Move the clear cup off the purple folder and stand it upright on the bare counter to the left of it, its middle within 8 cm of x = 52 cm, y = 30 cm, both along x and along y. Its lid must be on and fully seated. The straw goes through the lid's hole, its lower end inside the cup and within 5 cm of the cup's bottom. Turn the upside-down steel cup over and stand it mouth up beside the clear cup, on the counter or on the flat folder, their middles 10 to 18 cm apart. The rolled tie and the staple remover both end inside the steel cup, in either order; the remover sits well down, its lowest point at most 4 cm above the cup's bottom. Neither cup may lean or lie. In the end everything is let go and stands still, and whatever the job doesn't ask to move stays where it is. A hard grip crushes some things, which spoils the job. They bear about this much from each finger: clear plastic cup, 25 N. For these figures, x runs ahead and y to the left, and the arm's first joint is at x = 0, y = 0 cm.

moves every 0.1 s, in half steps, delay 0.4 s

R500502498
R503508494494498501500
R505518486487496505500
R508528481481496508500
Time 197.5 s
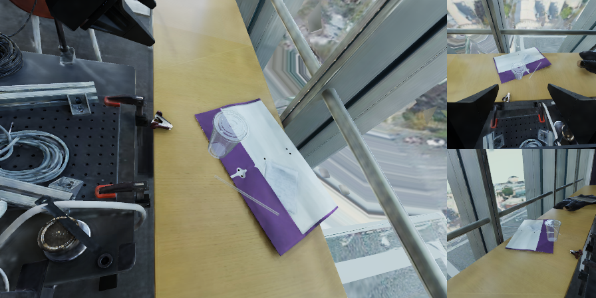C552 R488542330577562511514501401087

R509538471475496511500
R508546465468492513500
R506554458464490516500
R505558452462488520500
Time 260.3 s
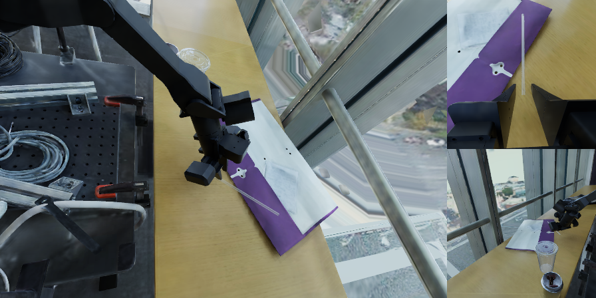C552 R541619316551582473452502413026

R506506497
R506506497
R504508496
R504508496
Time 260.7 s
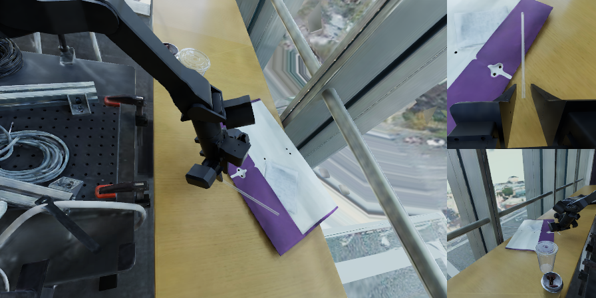C552 R542621316551581473451502413024

R505508494
R506506497
R504508496
R506508497
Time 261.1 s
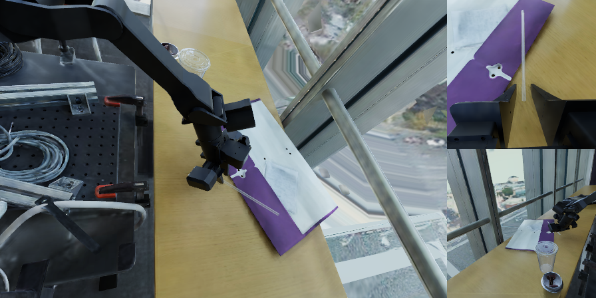C552 R543623315551582473451502413024

R507508495
R504504498
hold
hold
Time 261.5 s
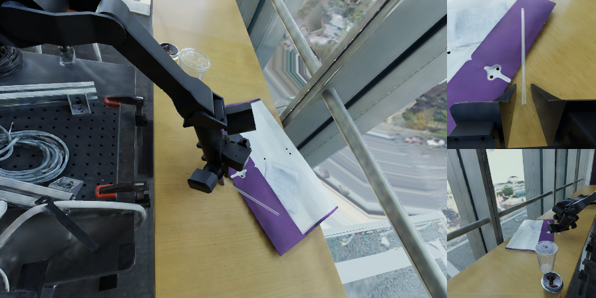C552 R544624315551582473451502413024

hold
hold
hold
hold
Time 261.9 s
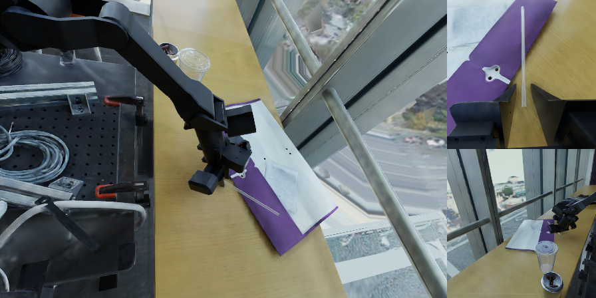C552 R545625314551581473451502413024

R500500500500500500495
R500500500500500500495
R500500500500500500490
R500500500500500500492
R500500500500500500492
R500500500500500500495
R500500500500500500495
hold
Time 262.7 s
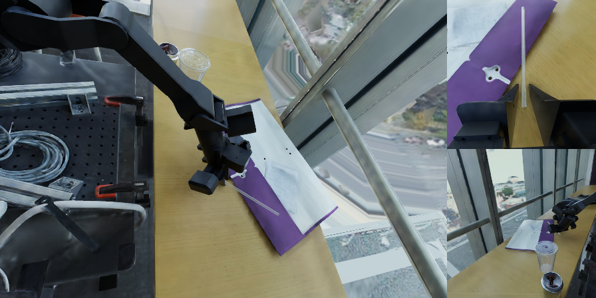C552 R545625314551581473451502413011

hold
hold
R498456500500500500505
R496410500
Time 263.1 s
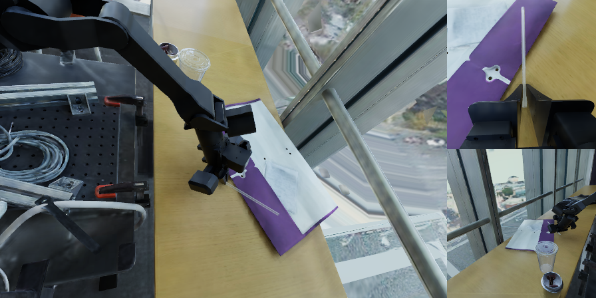C552 R545625314551581473451502413004

R497396514509506495500
R501406530519510490500
R500420540523512488500
R500420540523512488500
R500450522540546484500
R499482506560578480500
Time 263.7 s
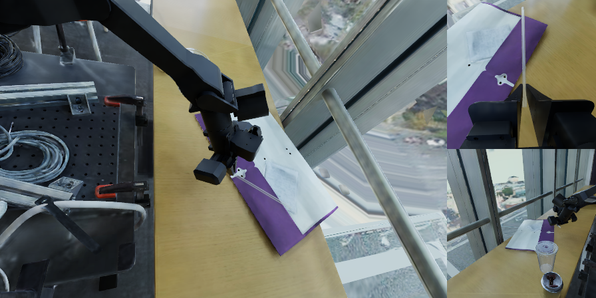C552 R545609315553581474449506414004

R498502500571594477500
R498502498569594477500
R500500500569594477500
R500500500569594477500
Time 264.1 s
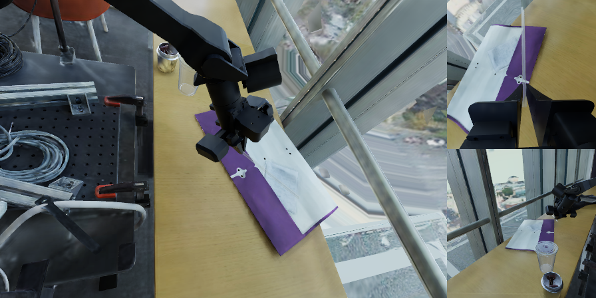C552 R545597322556580480433530432004

R500498500571592475500
R500502500571592477500
R500500500542556486500
R500500500513518495500
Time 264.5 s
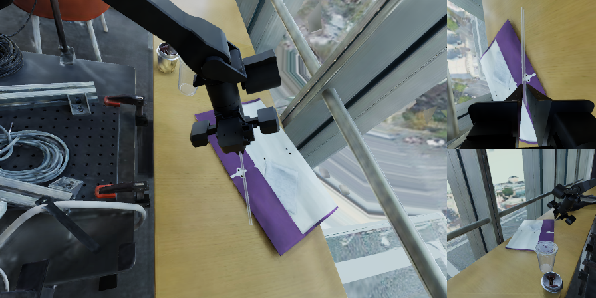C552 R545597321556581479419558507004

hold
hold
R498490520506498497500
R494458572521494488500
